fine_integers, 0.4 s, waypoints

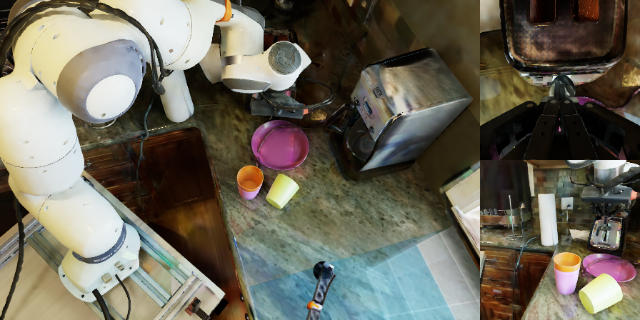R 620 -63 168, 38 27 -88, 57 -82 -1, 0. Camera 27 -413 1009, 36 29 -89, 63 -77 1
61988,-6339,16763,-27746,-8724,-6913,0

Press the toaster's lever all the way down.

61915,-6276,15886,-27739,-8739,-6911,20
